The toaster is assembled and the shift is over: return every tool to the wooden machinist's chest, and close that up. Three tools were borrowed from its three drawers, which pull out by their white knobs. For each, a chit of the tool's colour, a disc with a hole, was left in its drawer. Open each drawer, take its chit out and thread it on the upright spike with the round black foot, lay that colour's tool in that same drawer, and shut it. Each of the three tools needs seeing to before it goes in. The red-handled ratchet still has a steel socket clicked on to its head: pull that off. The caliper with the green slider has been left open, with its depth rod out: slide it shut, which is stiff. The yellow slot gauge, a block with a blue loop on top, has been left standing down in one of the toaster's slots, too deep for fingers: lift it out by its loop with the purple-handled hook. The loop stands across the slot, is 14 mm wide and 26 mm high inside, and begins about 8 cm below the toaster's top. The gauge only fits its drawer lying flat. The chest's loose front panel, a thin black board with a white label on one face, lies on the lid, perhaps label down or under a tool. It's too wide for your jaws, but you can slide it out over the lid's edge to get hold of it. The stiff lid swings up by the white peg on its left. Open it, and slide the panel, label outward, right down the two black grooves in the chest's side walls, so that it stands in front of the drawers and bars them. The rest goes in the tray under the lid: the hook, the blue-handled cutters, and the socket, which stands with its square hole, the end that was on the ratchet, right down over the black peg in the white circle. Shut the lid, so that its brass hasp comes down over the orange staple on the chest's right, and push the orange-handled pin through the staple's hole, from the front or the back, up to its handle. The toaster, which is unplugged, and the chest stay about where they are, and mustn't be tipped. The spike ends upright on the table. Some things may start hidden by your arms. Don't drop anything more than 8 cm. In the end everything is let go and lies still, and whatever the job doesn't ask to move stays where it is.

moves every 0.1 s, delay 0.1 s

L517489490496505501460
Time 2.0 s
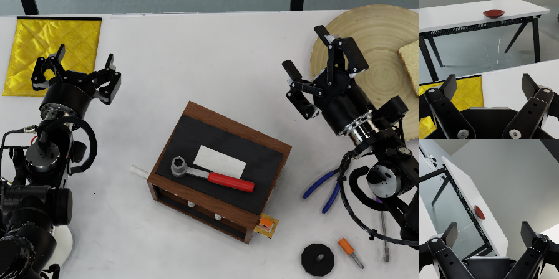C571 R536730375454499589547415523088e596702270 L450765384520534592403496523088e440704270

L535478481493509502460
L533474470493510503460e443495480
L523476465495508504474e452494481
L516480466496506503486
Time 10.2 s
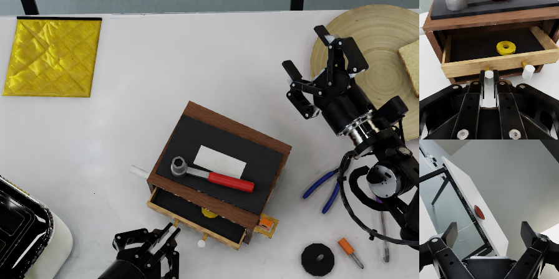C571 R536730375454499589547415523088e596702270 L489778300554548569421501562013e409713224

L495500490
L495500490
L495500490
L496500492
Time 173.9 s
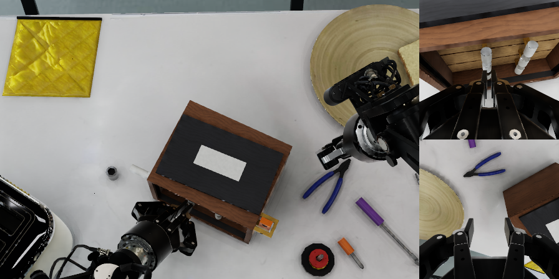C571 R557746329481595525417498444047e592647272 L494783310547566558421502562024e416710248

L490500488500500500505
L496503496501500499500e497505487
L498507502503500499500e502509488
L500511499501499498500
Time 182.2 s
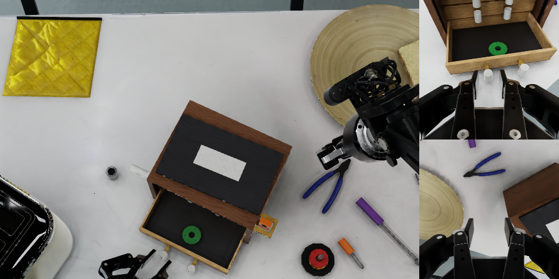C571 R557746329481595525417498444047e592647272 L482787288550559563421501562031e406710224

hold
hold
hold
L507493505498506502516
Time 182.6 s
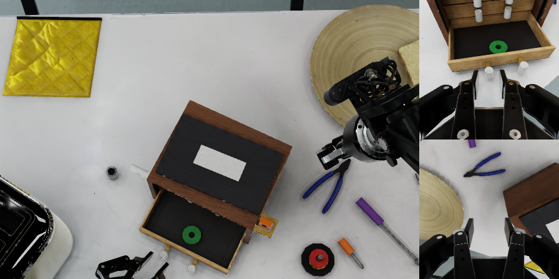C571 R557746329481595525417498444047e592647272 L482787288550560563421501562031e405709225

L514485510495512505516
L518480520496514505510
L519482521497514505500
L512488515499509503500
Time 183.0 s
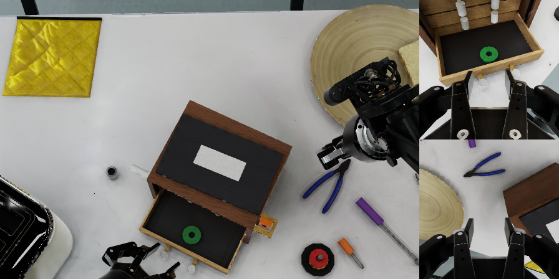C571 R557746329481595525417498444047e592647272 L487783291555569547434502575047e405707233

L512492514499508503500
L513498511497508504500
L514495515498508503500
L510496511499505502500
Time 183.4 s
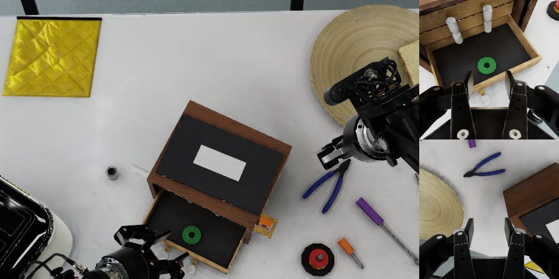C571 R557746329481595525417498444047e592647272 L490782294556573539441502581047e406705241

L507498510499504502500
L507501507498504502500
L506500508499504503500
L506500506499504503500e506492519
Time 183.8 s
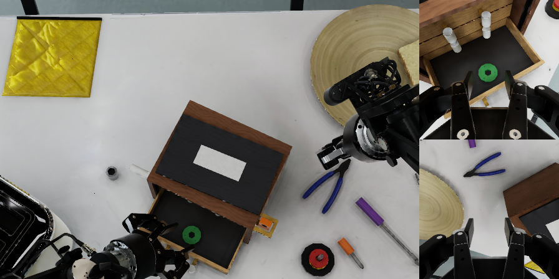C571 R557746329481595525417498444047e592647272 L492782297555576533446502584047e409705247

L506500506499504502500e506490521
L505498513500504502500
L505498509500503501500
L504498504
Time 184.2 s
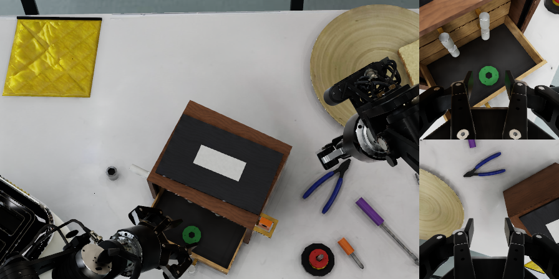C571 R557746329481595525417498444047e592647272 L493783299554579528451502587047e411702253

L502499501
hold
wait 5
L502507500
L504513501
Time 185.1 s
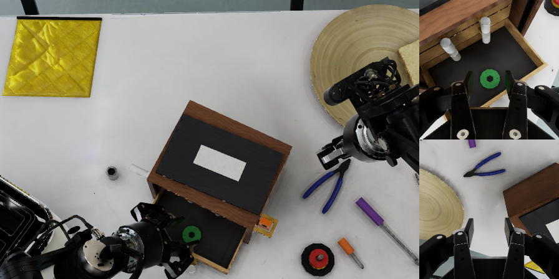C571 R557746329481595525417498444047e592647272 L494783300554579528451502587047e412703254

L505513501
L504511500
L503509500e506499507
L502506500e504497507
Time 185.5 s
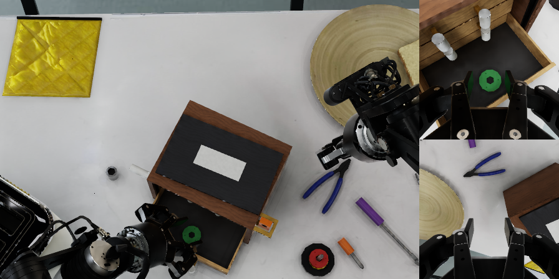C571 R557746329481595525417498444047e592647272 L495789299555579527452503587047e414704255

L501502505
L502505503
L502506502
L503506501
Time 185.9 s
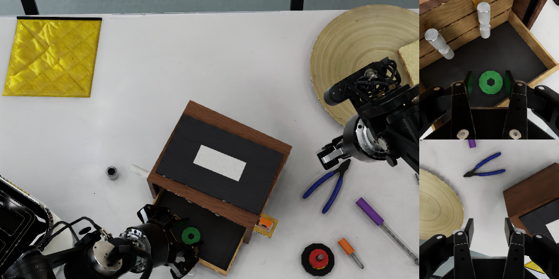C571 R557746329481595525417498444047e592647272 L496790301554579528451502587047e415704256

L502504500
L501502499
hold
hold
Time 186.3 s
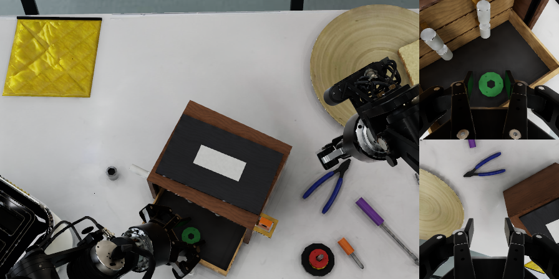C571 R557746329481595525417498444047e592647272 L496791301554579528451502587047e416705257

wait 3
L500500500500501501460
L500500500500501501460
L500499501500500500466
L500499500500500500467
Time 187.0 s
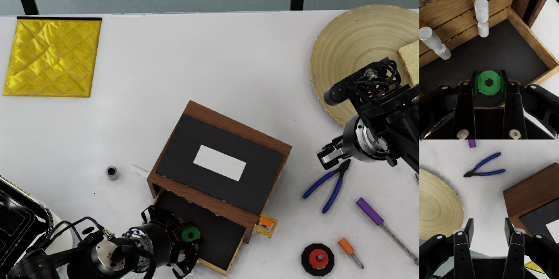C571 R557746329481595525417498444047e592647272 L496791300554579528452502588033e416705257

L500499500500500500467
L500500500500500500467
L499500501
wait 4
R498501485497501498500 L500488500
R496502470494500497500 L501475499
R496501474495499498500 L501477500
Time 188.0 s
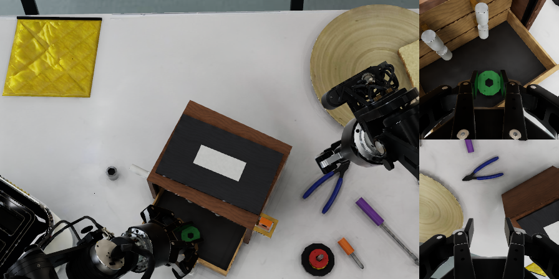C571 R556747323483596521417498444047e592646271 L497787300554579527452503587033e415703257

R498500477497500498500 L501476496500504500490
R498501474496501497500e492486495 L503469492499507499490e490475511
R497501473495500497500e490485496 L504465494499507498490e490471513
R498500486498499497500 L505463499500507499490
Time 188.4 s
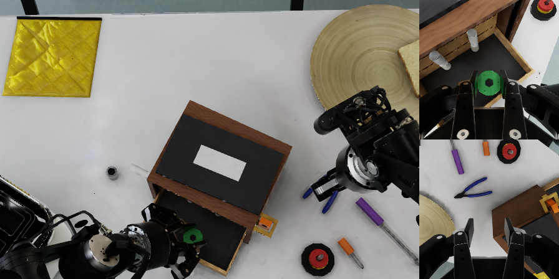C571 R555747312487598515417497445047e591642269 L498776297558579521458506591033e412696259

R499500496 L507463498500508499490
L509465497500508499490
L513470506501507499490e506473518
L520473514502506499490e514472524
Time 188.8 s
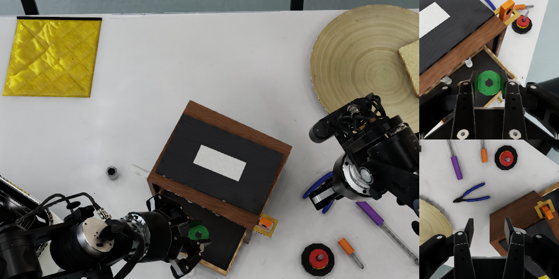C571 R555747312488598515417498444047e589640269 L501764295560579514467508594033e411688263

Re493494500 L522472522504506499490
Re492493500 L525479522503506500490
L526487523502504500490
L528488523502504500490e530481521
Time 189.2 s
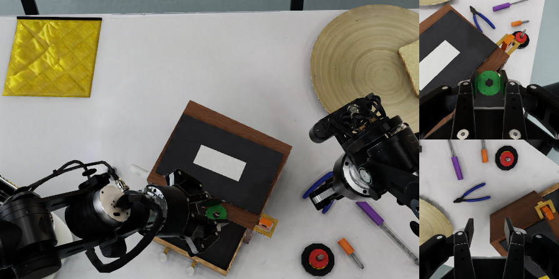C571 R555747312488598515417498444047e588639269 L510755305562578512474506596033e419679273

L528490522502504500490e533478521
L530485528504505500490
L527490523503505501490
Re493495500 L518496513502503501490
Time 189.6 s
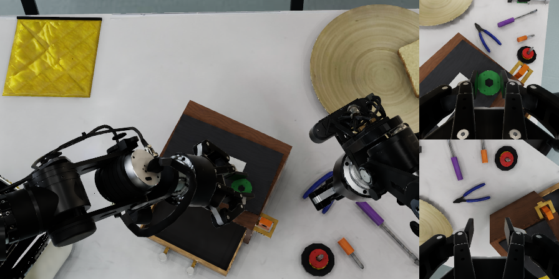C571 R555747311488598515417498444047e587639269 L519751315562578510480504598033e430674279

Re493494500 L513505507501503501490
L510512506500503501490e520495506
L509512506500503501490e520495505
L510506507501503501490
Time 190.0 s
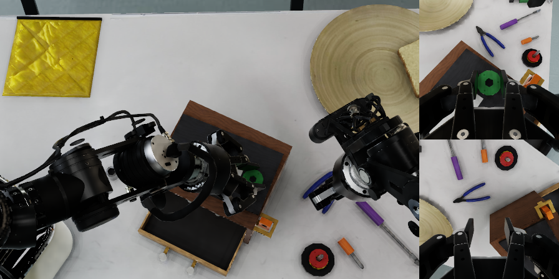C571 R555747311488598515417498444047e586638269 L522755317561579508482503598033e436673282

L507505503
L504506500
L501507499
Re494496500 L500509498
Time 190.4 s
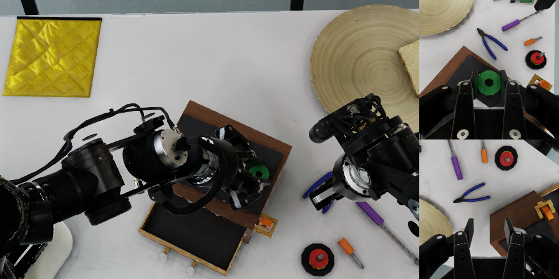C571 R555747311488598515417498444047e586638269 L525756319561579508484502599033e440674282

Re494496500 L500509498
L500509498
L500508498
L501505498
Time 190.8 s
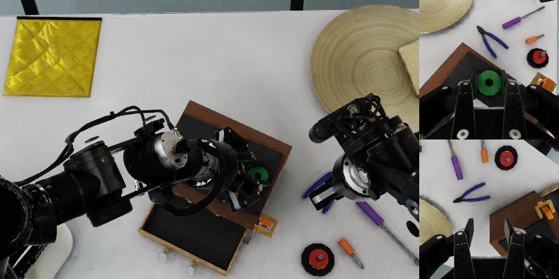C571 R555747311488598515417498444047e584637269 L524759319561579508484502599033e441675282

L501503498
L500502498
L500502498
L500502498
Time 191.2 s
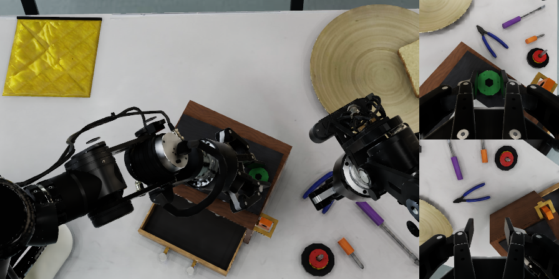C571 R555747311488598515417498444047e584637269 L525760319561579508484502599033e441675282

hold
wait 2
L500500500500501500514
L500500500500501500513
L500500501500500500511
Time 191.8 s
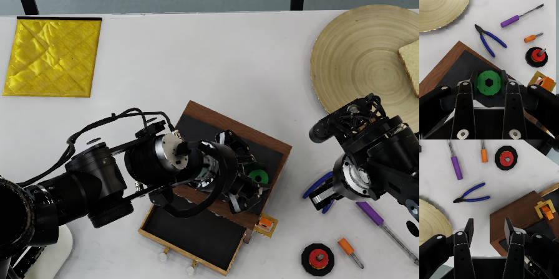C571 R555747311488598515417498444047e584637269 L525760319561579507485503599043e441676282

hold
hold
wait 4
L493482499
L485465498
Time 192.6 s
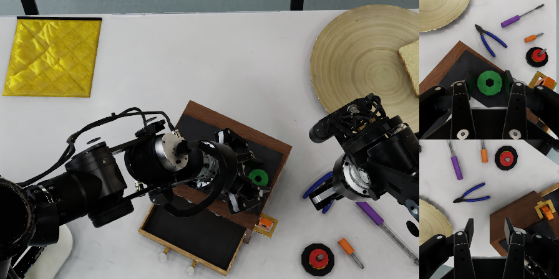C571 R555747311488598515417498444047e584637269 L524758318561579506485504599045e440674282

L488473502
L494490504
hold
hold
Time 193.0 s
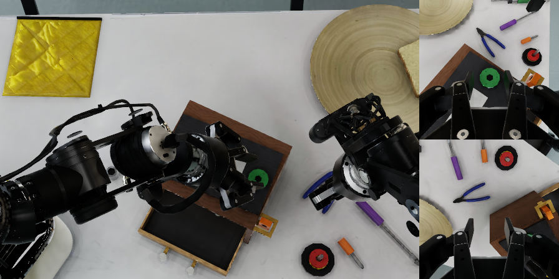C571 R555747311488598515417498444047e582637270 L521751318561579507485503599045e435669281

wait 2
R486502505 L485500502504501503500
R472505510 L470501504507503506500
R469507511 L465500507508503506500
R470508510 L466498508508503506500
R468508510 L464498507508503506500
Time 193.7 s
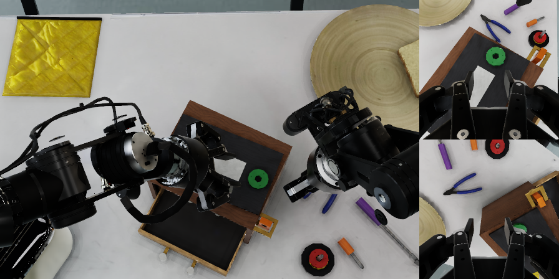C571 R543749316487598515417498445047e574639274 L508752320554584512491492599045e429665280

R469508509 L466497507508502506500
R469508509 L466498507508502506500e484484492
R467508509 L465498507509502506500
R469508508 L467495508509502506500
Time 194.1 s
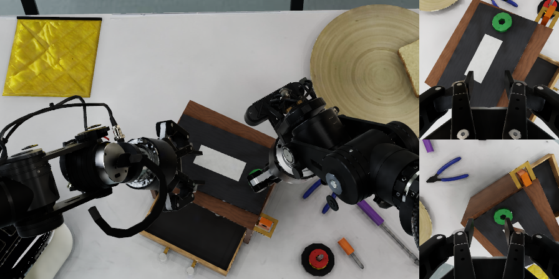C571 R529751320487598515417498445047e565642278 L493752322546586520496479598045e423660276

R483505503 L466496506508502506500
R495503500 L465497506508502506500
L467497505508502505500
L467496505508502506500
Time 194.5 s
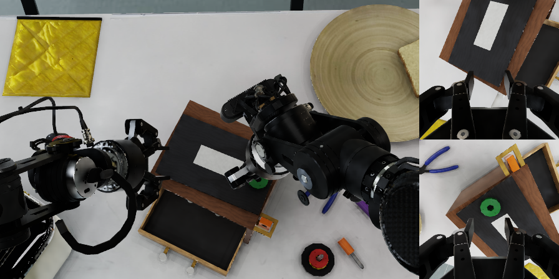C571 R525752321488598515417498444047e560644280 L481752324540588527502470595045e417657272

L464497505509502507500
L467496505508502506500
L467496503507501505500
L466495504508501506500
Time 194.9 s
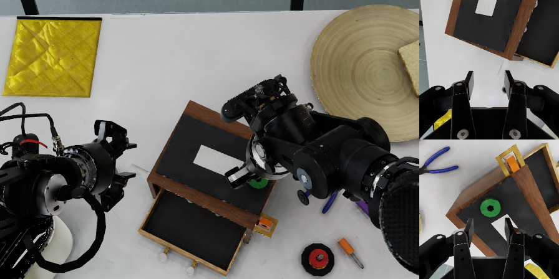C571 R525752321488598515417498444047e560644280 L465750326532587537510459590045e410653266

L468496503508501506500
L481497503505501503500
L485498501503501502500
L484498502504501503500
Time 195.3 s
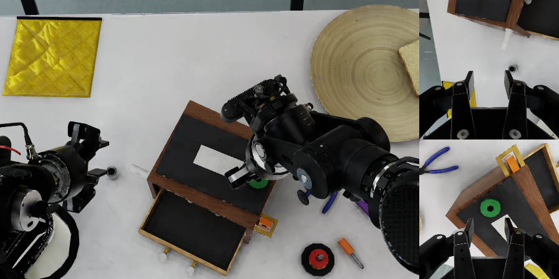C571 R525752321488598515417498444047e560644280 L456749326527586543514453587045e407652262

L484498502504500503500
L487498501503501502500
L490498501503501502500
L492498501
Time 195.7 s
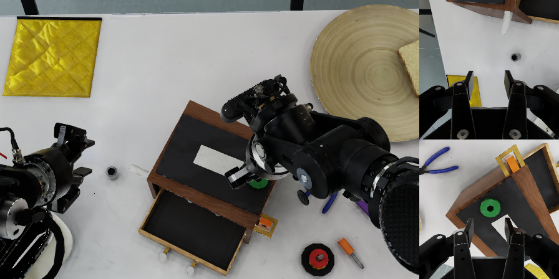C571 R525752321488598515417498444047e560644280 L450749327524585546517449584045e405651260

L493499500502500501500
L493499501
L493500500501500501500
Re505502501 L492500500502500502500
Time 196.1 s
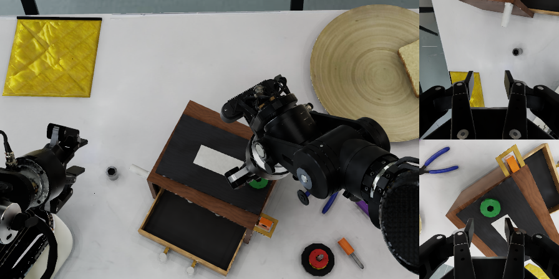C571 R525752321488598515417498444047e560645280 L447748327523585548518448583045e403651258

Re505502501 L495500501
L499500500
hold
hold
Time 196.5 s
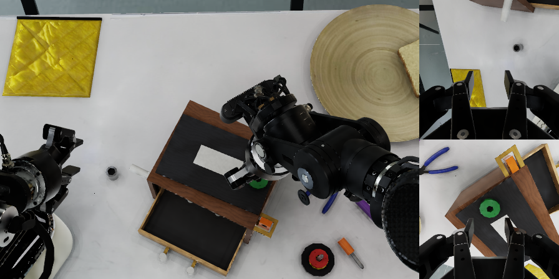C571 R525752321488598515417498444047e561645280 L446748327522584550519447582045e403651258

hold
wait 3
R500507499
R499513499
R499515499
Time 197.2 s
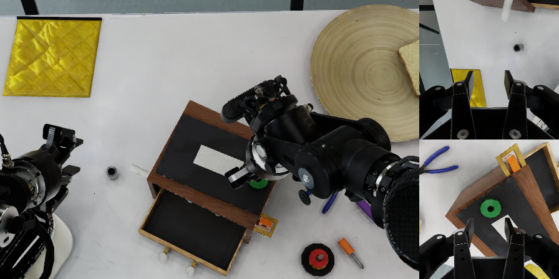C571 R525754321487598515417498444047e561646281 L446748327522584550519447582045e403651258

R499513499499500500500
R499510499
R499507499
R499506500
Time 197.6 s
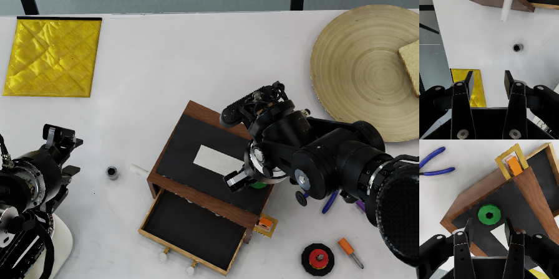C571 R525758320487598514417497445047e560649282 L446748327522584550519447582045e403651258

R499507500
R499508500e505509504
R500508500e506509504
R500504499
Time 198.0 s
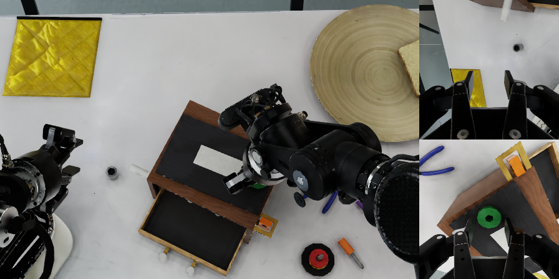C571 R524761321488598514417498444047e560651283 L446748327522584550519447582045e403651258

hold
hold
hold
R499500500500501501460
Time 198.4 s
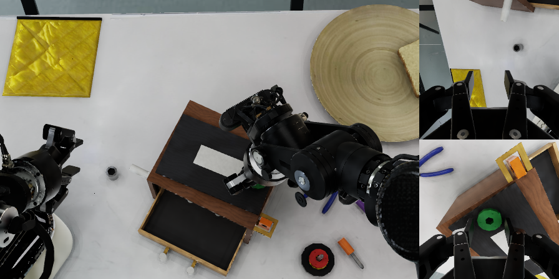C571 R525762320488598514417497444047e561652284 L446748327522584550519447582045e403651258

R499500500500501501460
R500500500500500500465
R500500500500500500467
R500500500500500500466
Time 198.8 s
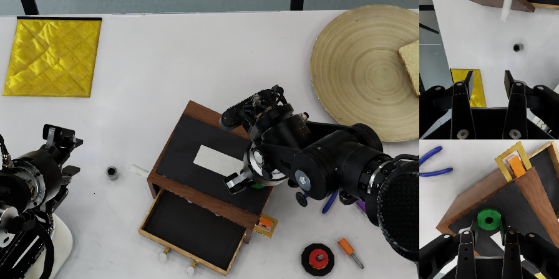C571 R524761321487598514417497445034e562651283 L446748327522584550519447582045e403651258

R500500500500500500467
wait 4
R500487500501498500490
R500474500501495500490
R503479500502489500490
R507492498503484500490
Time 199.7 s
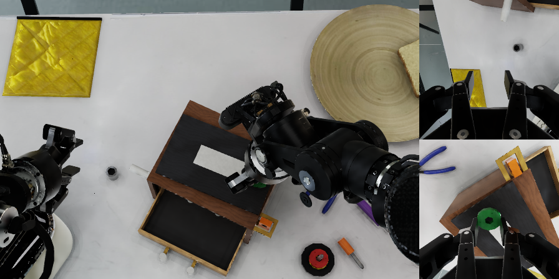C571 R525756320487598514420498440034e563649282 L446748327522584550519447582045e403651258

R514501491501482500490
R518502489501482500490
R522505486500483499490
R523508485500483499490
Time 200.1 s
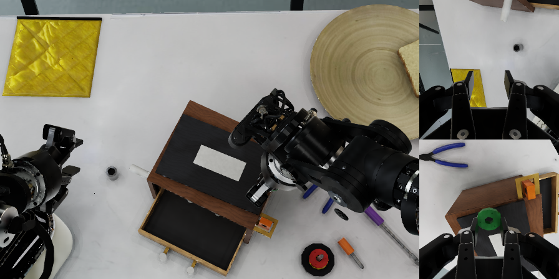C571 R533756317484598512443501418034e571647280 L446748327522584550519447582045e403651258

R523511485500482499490
R522513484499482499490
R520515482499483499490
R518517481499483500490
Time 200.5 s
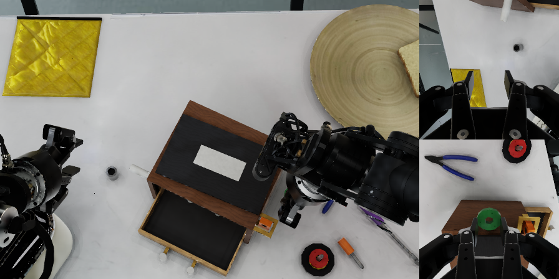C571 R542761312483598509468503405034e577648279 L446748327522584550519447582045e403651258

R515518479498482500490
R514519478498482500490
R513519477498482500490
R513519476497483500490
